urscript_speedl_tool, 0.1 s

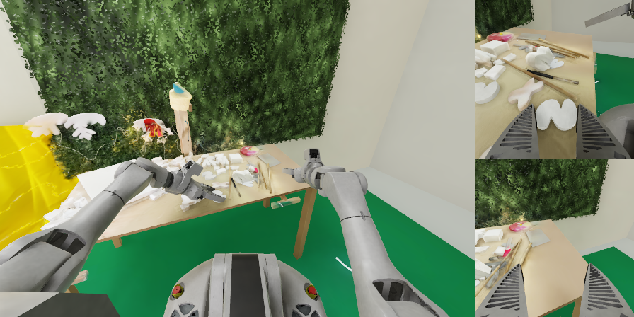R 275 448 756, 2 44 90, 100 -1 -2, 118. L -90 526 679, 63 62 46, 59 0 -81, 78. Base. Camera 545, 0 46 89, 100 0 0

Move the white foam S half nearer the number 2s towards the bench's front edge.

speedl(in_tool([0.000, 0.000, 0.000, 0.00, 0.00, 0.00]), a=5) # right
rq_move(3) # right
speedl(in_tool([0.000, 0.000, 0.000, 0.00, 0.00, 0.00]), a=5) # left
rq_move(97) # left
set_base([0.000, 0.000, 0.00])
